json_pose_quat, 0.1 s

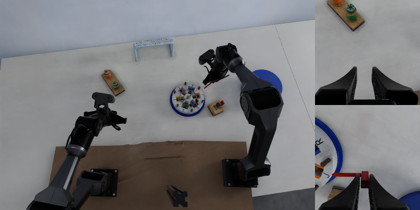R 412 -240 81, 0 1 -100, 56 -83 -1, 12. L 256 228 142, 43 -11 -90, -24 -97 0, 24. Camera -11 44 991, 33 -1 -95, -7 -100 -1
{"right": {"position": [0.412, -0.240, 0.081], "rotation": [0.003, -0.956, -0.294, -0.002], "gripper": 0.012}, "left": {"position": [0.256, 0.228, 0.142], "rotation": [0.028, 0.967, -0.117, 0.225], "gripper": 0.024}}

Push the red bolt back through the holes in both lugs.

{"right": {"position": [0.385, -0.228, 0.080], "rotation": [-0.001, -0.955, -0.297, -0.002], "gripper": 0.000}}
